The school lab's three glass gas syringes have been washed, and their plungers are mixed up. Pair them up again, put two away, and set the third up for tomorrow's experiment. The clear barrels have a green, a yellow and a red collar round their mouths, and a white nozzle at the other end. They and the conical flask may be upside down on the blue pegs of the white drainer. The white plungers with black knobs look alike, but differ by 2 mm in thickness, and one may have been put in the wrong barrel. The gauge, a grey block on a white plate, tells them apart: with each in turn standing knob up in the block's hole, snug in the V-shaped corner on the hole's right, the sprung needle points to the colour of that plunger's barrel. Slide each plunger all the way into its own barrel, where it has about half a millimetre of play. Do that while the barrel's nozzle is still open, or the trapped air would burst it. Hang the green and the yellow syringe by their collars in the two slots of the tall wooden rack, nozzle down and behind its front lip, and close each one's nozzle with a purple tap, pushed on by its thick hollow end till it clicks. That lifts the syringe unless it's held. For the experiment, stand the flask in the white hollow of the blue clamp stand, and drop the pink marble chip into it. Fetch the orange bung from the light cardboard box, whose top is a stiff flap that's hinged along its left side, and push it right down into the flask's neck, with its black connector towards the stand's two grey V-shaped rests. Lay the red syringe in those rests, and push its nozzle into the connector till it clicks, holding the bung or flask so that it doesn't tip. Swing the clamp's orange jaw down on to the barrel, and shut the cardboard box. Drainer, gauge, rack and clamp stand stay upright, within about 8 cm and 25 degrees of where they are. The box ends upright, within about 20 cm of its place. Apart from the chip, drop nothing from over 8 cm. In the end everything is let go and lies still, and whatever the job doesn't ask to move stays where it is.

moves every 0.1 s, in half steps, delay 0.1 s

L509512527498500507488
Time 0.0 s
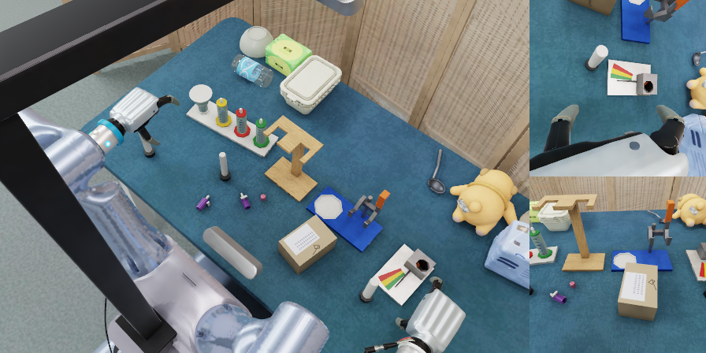C560 R580759323497587550565464567099e558686244 L438751433551584520544455578098e370685396

L514524553497502515488
L517524559497502518500
L517522559497500518500
L519522562495500517500
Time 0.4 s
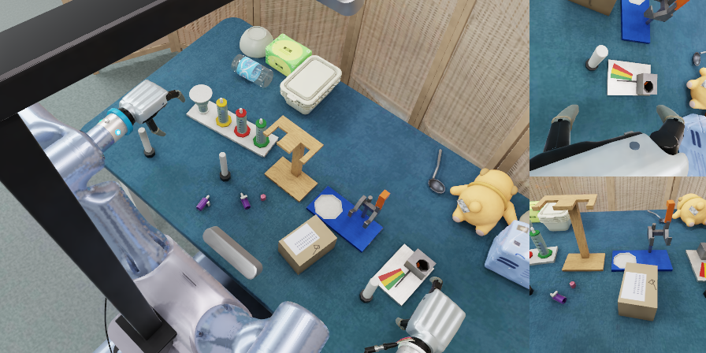C560 R580759323497587550565464567099e558686244 L441755442542589517549462579089e374682402

L518518560495500517500
L518516560495500517500
L522516565494500518500
L521514560495500517500
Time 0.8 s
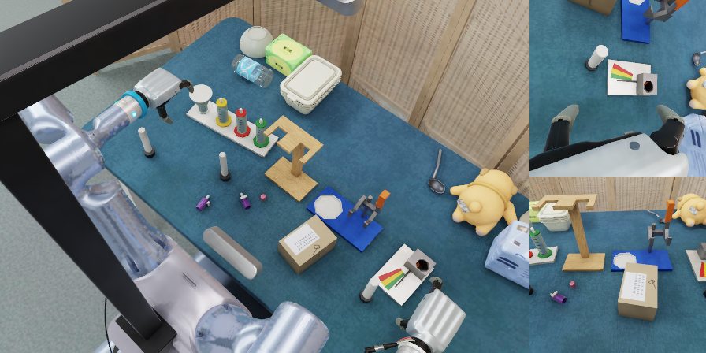C560 R580759323497587550565464567099e558686244 L445760455531594513553471580089e381677408

L521512560493498516500
L522516565491496518500
L523512561493498516500
L523514554491498518500
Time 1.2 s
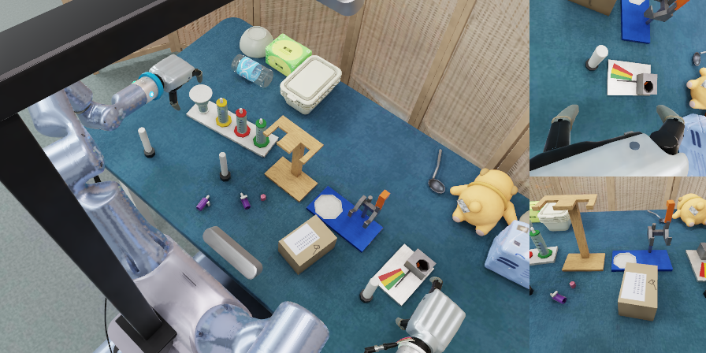C560 R580759323497587550565464567099e558686244 L449763468518598509554483582089e390673414

L519516549491496518500
L519514539492496512500
L514514530493498511500
L509510514495500507500
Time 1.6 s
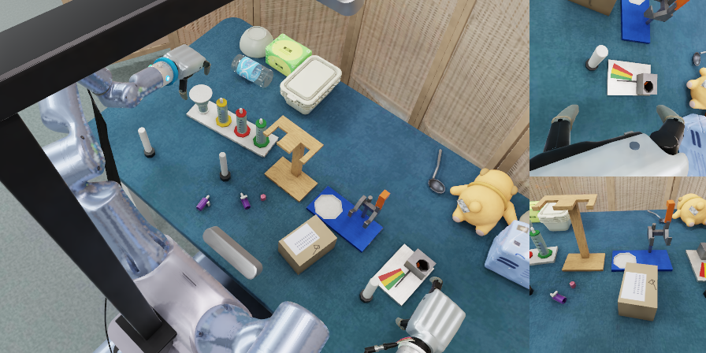C560 R580759323497587550565464567099e558686244 L452766478507600504553493584089e399670417

L507514505495498504500
L503522503497498505500
L504522502495500504500
L503518500
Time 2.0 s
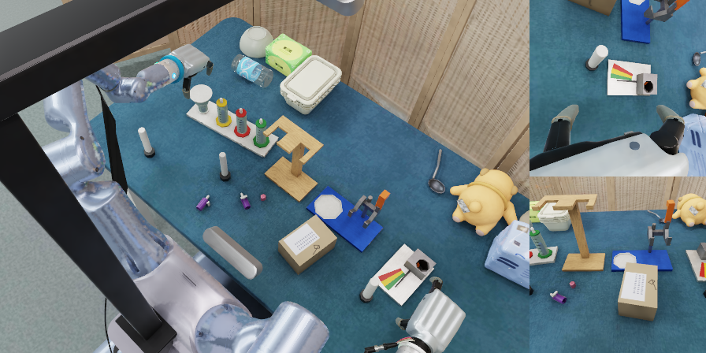C560 R580759323497587550565464567099e558686244 L453768480504600501553497585089e403671418

L501516502498500504500
L503516500
L504514502497498503500
L501514502
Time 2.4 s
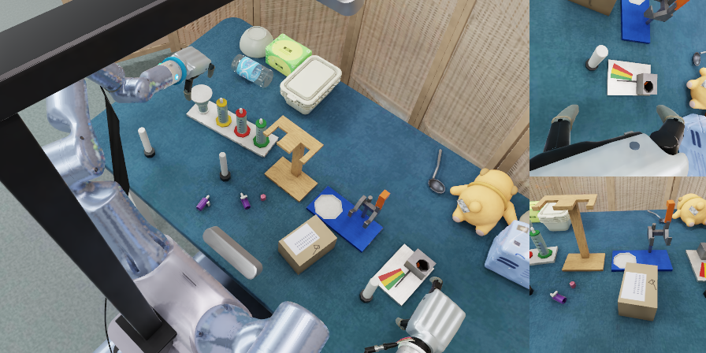C560 R580759323497587550565464567099e558686244 L453771481502600500552499585089e404673419

L502508499
L500506497
hold
hold
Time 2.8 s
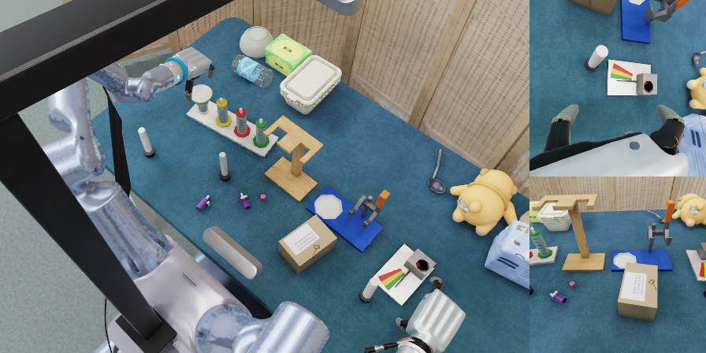C560 R580759323497587550565464567099e558686244 L454772481501600499552500586089e405673419

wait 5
L500508500
L500514500
L499516498
L499514498
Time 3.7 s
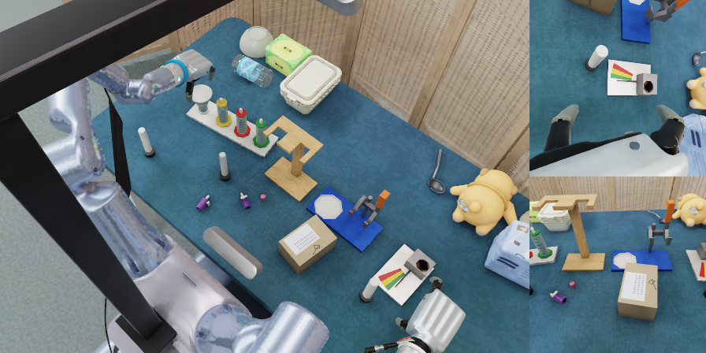C560 R580759323497587550565464567099e558686244 L454774481501600499552500585088e406675419

L500508500
L500508500
L498510501
L499512498
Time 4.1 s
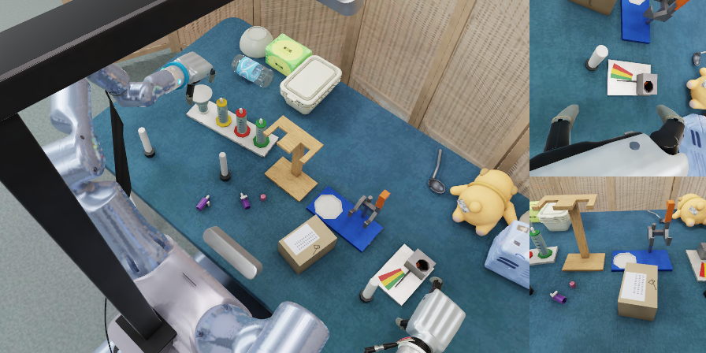C560 R580759323497587550565464567099e558686244 L454777481501600499552500585088e406677419

L500506500
hold
hold
hold
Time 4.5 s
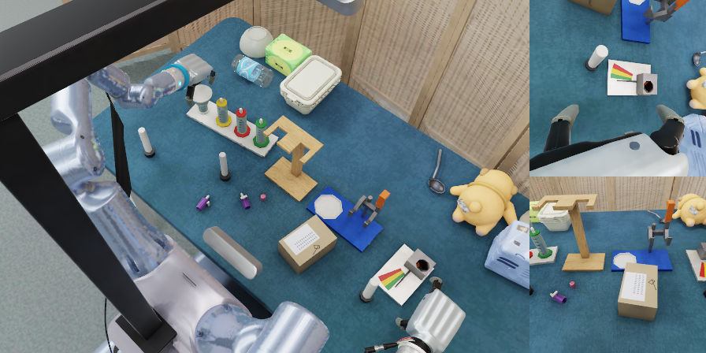C560 R580759323497587550565464567099e557686244 L454778480501600499552501585088e406678419

hold
R477496519504498499460 L498498501498500501460
R453492538509498495460 L498498501498500501460
R441490548513498497484 L500498503500500500460
R442486547514498499500 L500498503500500500460
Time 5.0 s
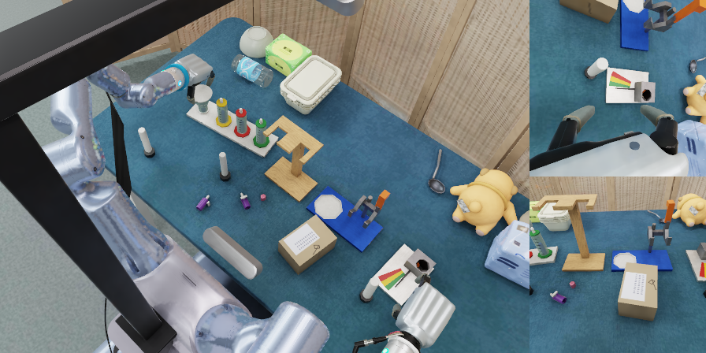C560 R575758327499585552563460567059e557691244 L454778480500600498552501585064e406678419

R441484545513496497500 L500498500500500500460
R440484543513496497500 L500500500500500500460
R440486543514496499500 L500478500
R440484543514496499500 L500458500
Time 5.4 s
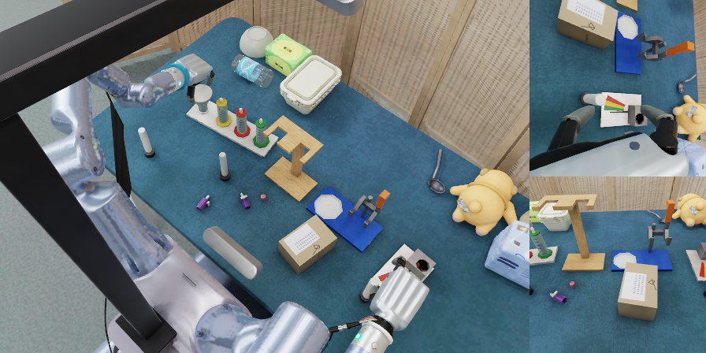C560 R563755336500580560559452565059e553701246 L454777480500600498552501585064e406677419

R440484541513494497500 L501446504
R441484542514494499500 L498450501499500498490
R444486545515494496500 L499452498497500497490
R444486545515492496500 L500454497496498495490
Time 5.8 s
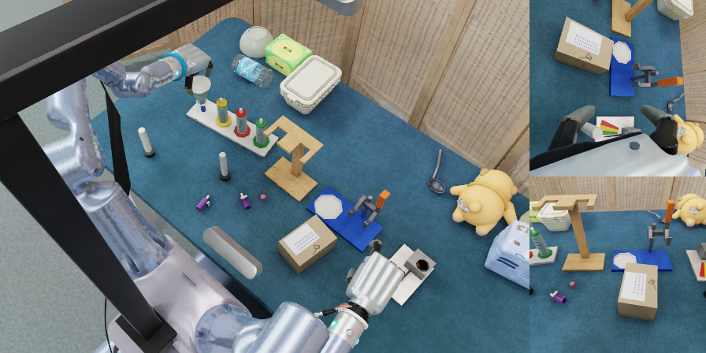C560 R551752345499574567556445562059e549712249 L453768480501600498552501585064e404668419

R458504550513494497500 L507462474489494483490
R473522555513494497500 L511470450481492474490
R485516535507496499500 L511484437481494477490
R494504512 L517488435484496480490
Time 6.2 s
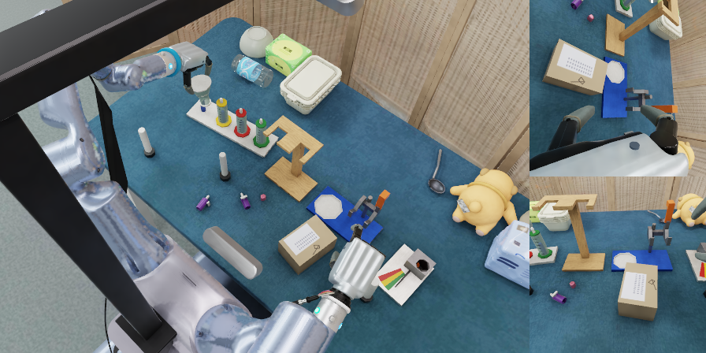C560 R544753355498568573551438559059e545721256 L455761473515598488548503588064e399662416

L519492438485496481490
L521492440486496483490
L525494439488496482490
L528496436488496482490
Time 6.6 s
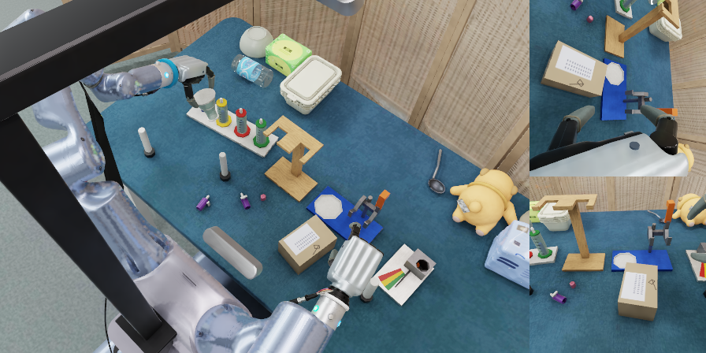C560 R544753355498568573551438559059e545721257 L460759460529593478546506589064e395660414

L517498461491498489490
L522500457491498489490
L530500445489498486490
L537502431483498483490
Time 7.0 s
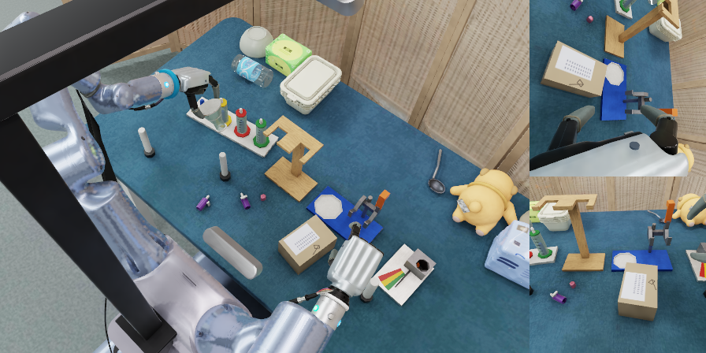C560 R544753355498568573551438559059e545721257 L464758450538588473545508589064e393662413

L523500458491498489490
L526502459491500489490
L535502448489498486490
L542502435486500483490
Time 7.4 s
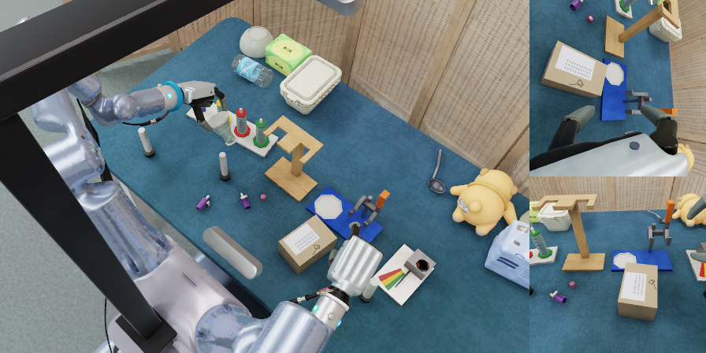C560 R544753355498568573551438559059e545721257 L470758440547582466544511589064e392665414

L527500460491500489490
L528502462491500489490
L541500452489498486490
L548502435485500484490
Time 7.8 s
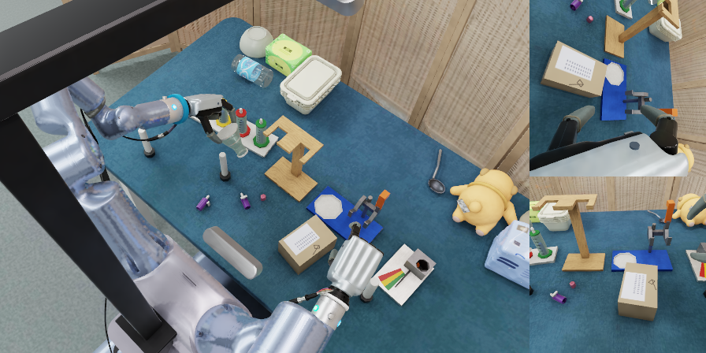C560 R544753355498568573551438559059e545721257 L476759431554575461545514588064e392671414

L531500459490500490490
L533500461490500490490
L543500455489500486490
L552502440483502483490
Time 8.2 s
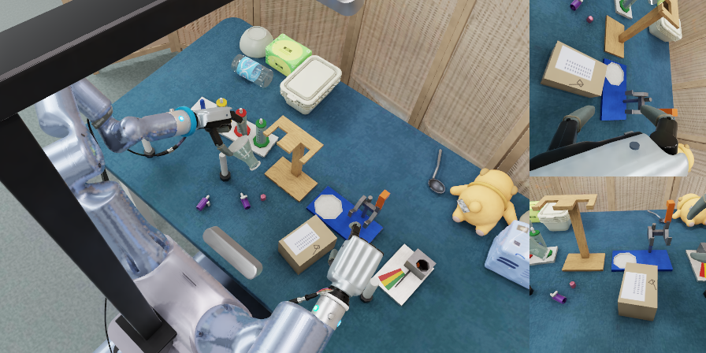C560 R544753355498568573551438559059e545721257 L482759423559568457545516588064e393677415

L534500460488500489490
L534500462490500490490
L545500454487500487490
L553502442485502484490
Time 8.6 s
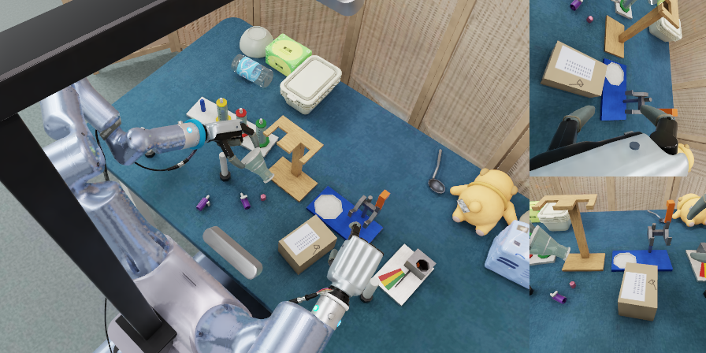C560 R544753355498568573551438559059e545721257 L491760412565557450547521586064e396686416

L535500464491502489490
L536500465490502490490
L547500457486500486490
L554500443482502484490
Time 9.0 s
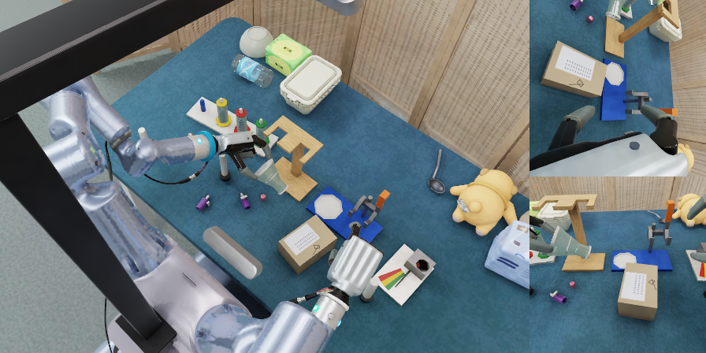C560 R544753355498568573551438559059e545721257 L498760406569549446549523584064e400694415

L535500464490502490490
L537498463490502490490
L548498454486500486490
L557498443482502484490
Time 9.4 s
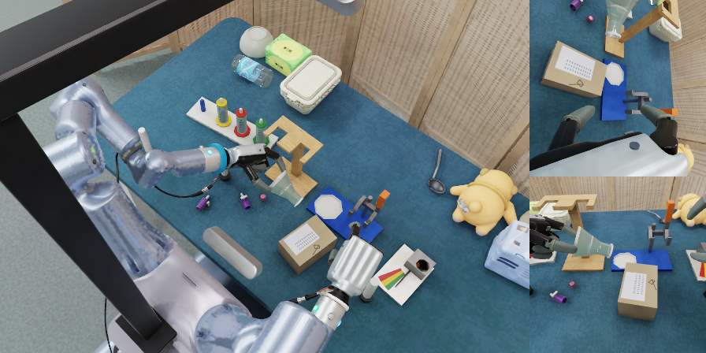C560 R544753355498568573551438559058e545721257 L508761396573536441552527581064e404703413

L537500463488502489490
L537498463488502489490
L546500455484502487490
L551498446482504487490
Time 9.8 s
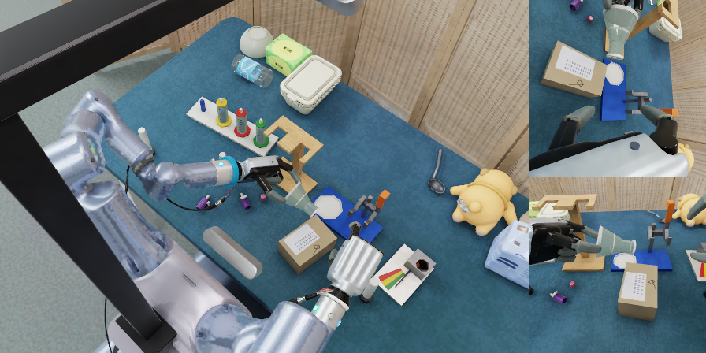C560 R544753355498568573551438559058e545721257 L516761388575524438555531578064e409711409

L538496461487502490490
L532496469490502490490
L529496472490502490490
L526496471491502492490
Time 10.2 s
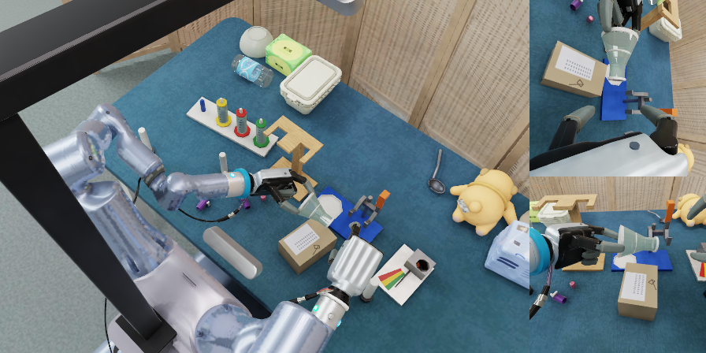C560 R544753355498568573551438559058e545721257 L524761381576512436557534574064e413717405

L522496477492502493490
L518496481492502493490
L515496483493502495490
L513498487495502497490
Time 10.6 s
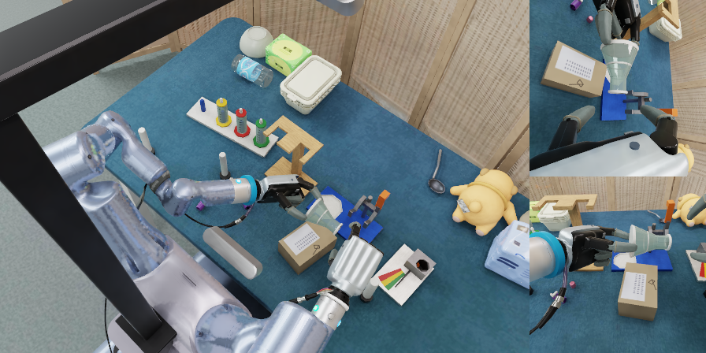C560 R544753355498568573551438559058e545721257 L528761378576505435559535572064e415720403

L513498487
L511496486496500495490
L511496486495500494490
L508498491
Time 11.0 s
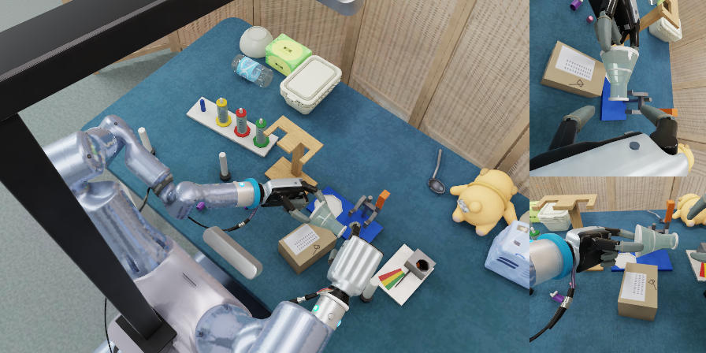C560 R544753355498568573551438559058e545721257 L530761376576502435560536571064e417722402

L505498493e508496504
L502496496e508494507
hold
hold
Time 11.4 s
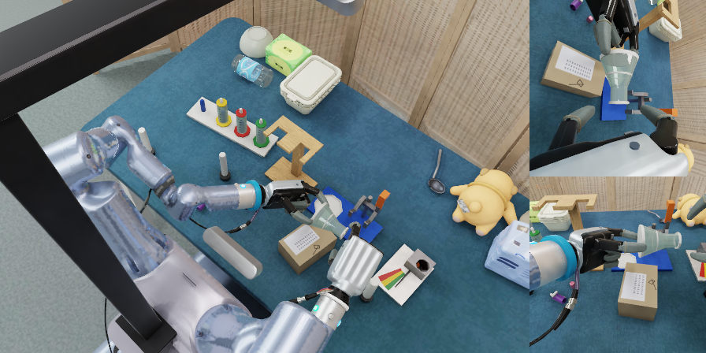C560 R544753355498568573551438559058e545722257 L531761375576501435561536571064e418722401

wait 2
R499510514501500502500
R499520527503498503500
R496516521
R498512517
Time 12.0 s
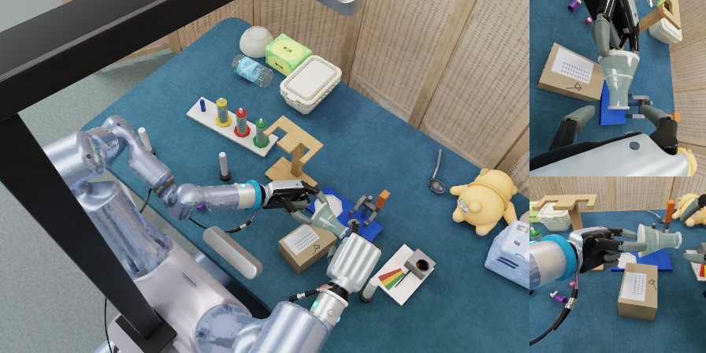C560 R543756358496567574552438559058e544723260 L531761375576500435561536571064e418722401

R499514518
R498514517
R499508508
R499508508
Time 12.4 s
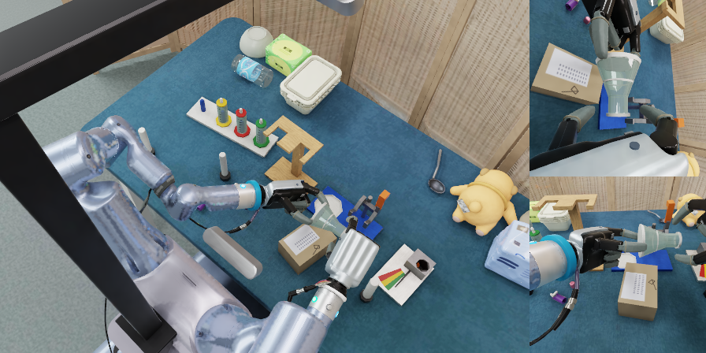C560 R543758362496567574551438559058e543725262 L531761375576500435561536571064e418722402

R500510510
R499510511
R500508510
R500508510
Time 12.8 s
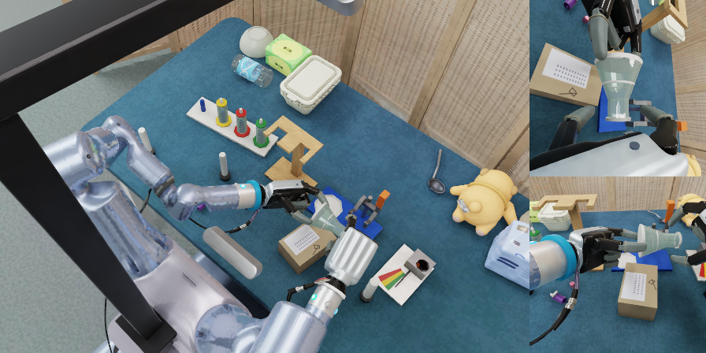C560 R543760364496567574551438559058e542726264 L531761375576500435561536571064e418722402

R499506506
hold
hold
hold
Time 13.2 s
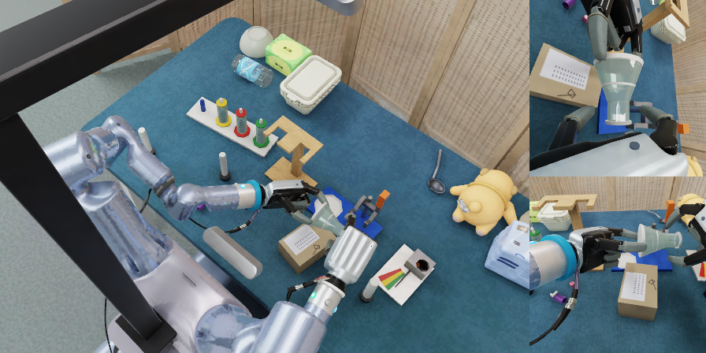C560 R543761365496567574551438559058e542727265 L531761375576500435561536571064e418722402

R500500500502500499460
R500500500502500499460
R500498500500500500474
R500498500500500500479
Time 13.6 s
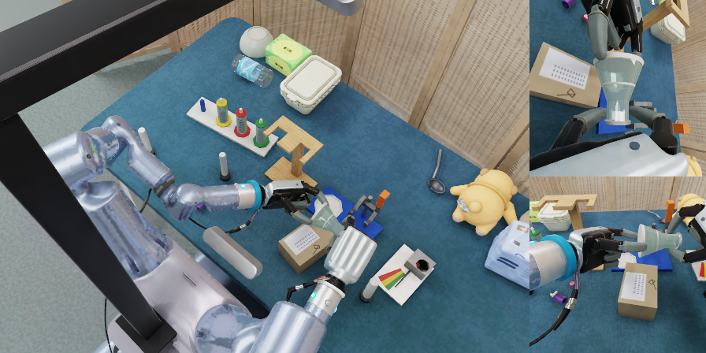C560 R543761365497567574551438559027e542727265 L531761375576500435561536571064e418722402

R500500500501500502479
R500500500501500502479
hold
hold
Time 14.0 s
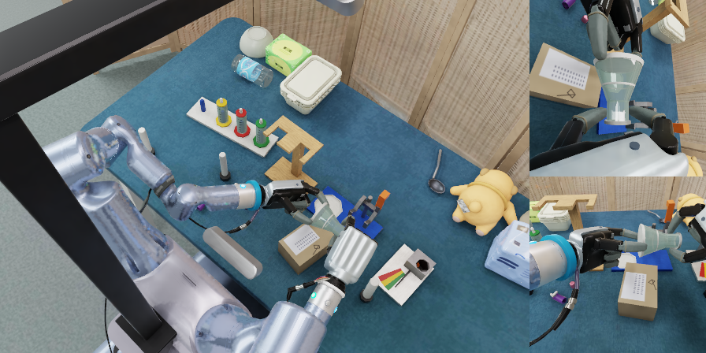C560 R543761365496567574552438559027e542727265 L531761375576500435561536571064e418722402

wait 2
L501502502500500500528
L501502502500500500528
L500500500500500500518
L500498497498500501505
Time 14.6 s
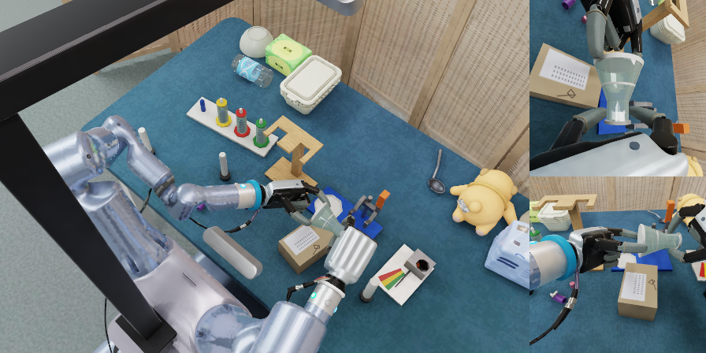C560 R543761365496567574552438559027e542727265 L531761375576501435561536571077e418722402

hold
hold
hold
L478500520503502500500
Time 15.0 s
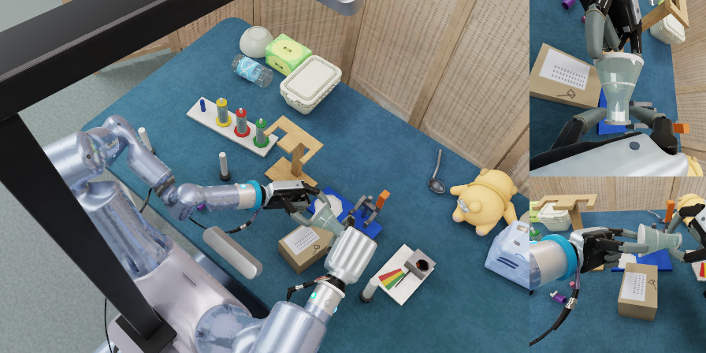C560 R543761365496567574552438559027e542727265 L531761374575501434561537570078e417721402

L456500538
R512500490497498493490 L452506536518510503500
R525500480493498485490 L458506518529518505500
R524502486487496474490 L460504514532520505500
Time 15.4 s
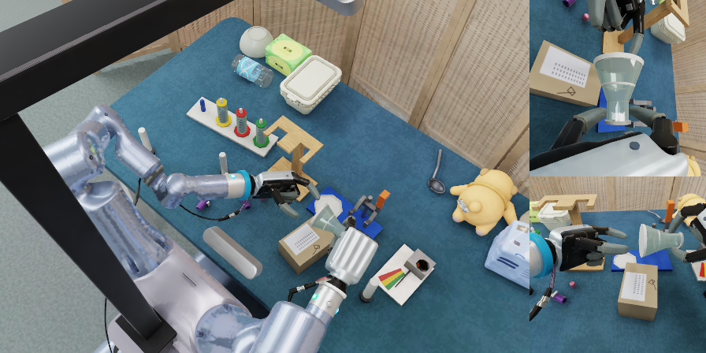C560 R544761363498568573549437560027e543726265 L523761381572507431564531570078e411716406

R517502496485496469490 L457508514532520508500
R508504509484494467490 L457510517533520506500
R505504516484494467490 L456510515532520505500
R503504526484494467490 L457512517532520505500
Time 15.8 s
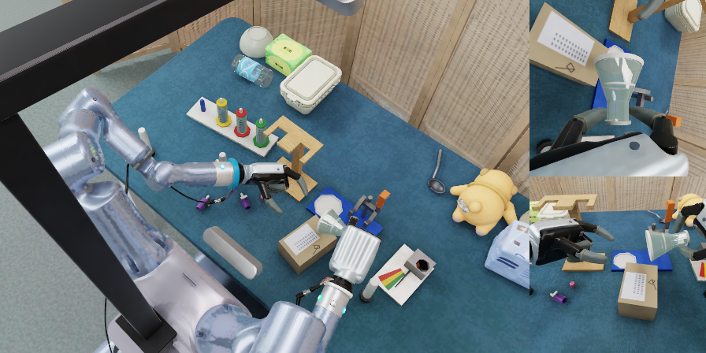C560 R548762363512575565533435568027e546723265 L515762384561527426573517566078e406708410

R502504532484494467490 L460512517532520508500
R499506537483494470490 L461514519532518508500
R497508538483496470490 L465514518533518506500
R494508543483496470490 L468518518533520506500
